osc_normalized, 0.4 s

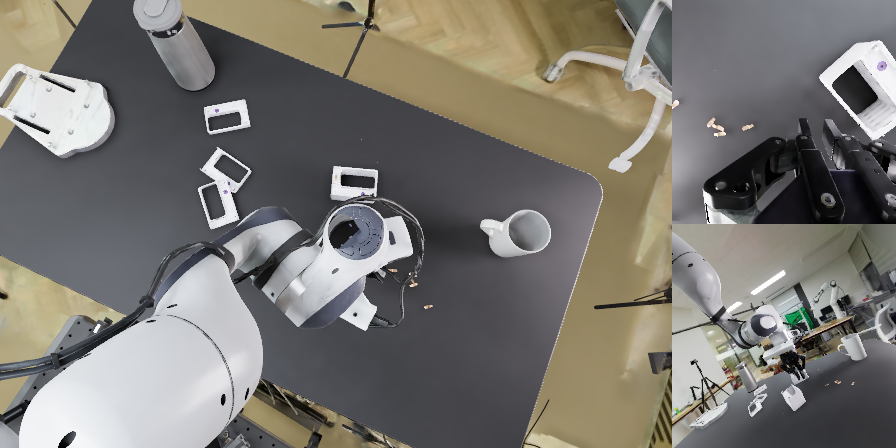R 504 -146 94, 2 -2 -100, 2 100 -2, 19. Camera 400 -163 964, 18 9 -98, 47 -88 0

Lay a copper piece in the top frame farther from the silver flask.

[0.076, -0.189, -0.014, -0.003, 0.001, -0.435, 0.55]
